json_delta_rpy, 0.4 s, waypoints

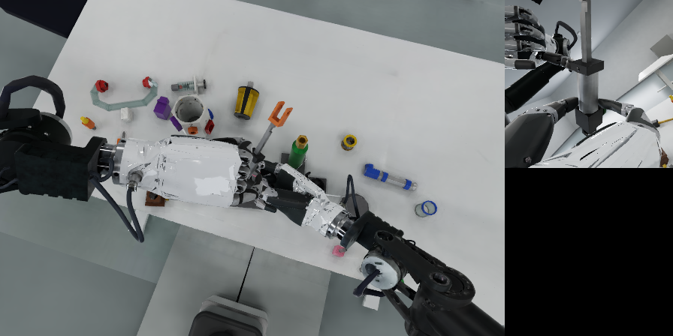R 361 50 231, -20 90 40, 65 43 -63, 21, tips -1 105 196, -2 160 204, -11 117 143, -31 122 144, -48 129 144. L 353 48 292, 42 -33 -85, -19 -94 27, 45, tips 26 95 198, 28 168 208, 31 119 145, 49 121 142, 66 128 140. Camera 241 -21 760, 25 12 -96, 36 -93 -2

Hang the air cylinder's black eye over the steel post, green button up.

{"right": {"position": {"x": -0.1, "y": -0.1, "z": -0.2}, "rotation": {"roll": 0.1, "pitch": 0.1, "yaw": 0.0}, "grip": 0.00, "thumb": {"thumb_x": 0.0, "thumb_y": -0.1, "thumb_z": 0.0}}, "left": {"position": {"x": -9.2, "y": 28.7, "z": -20.6}, "rotation": {"roll": -9.6, "pitch": 23.8, "yaw": 6.8}, "grip": 0.54, "thumb": {"thumb_x": 0.0, "thumb_y": 0.8, "thumb_z": 0.0}, "index": {"index_x": 0.0, "index_y": -0.8, "index_z": -0.1}, "ring": {"ring_x": 0.0, "ring_y": 0.0, "ring_z": -0.1}}}
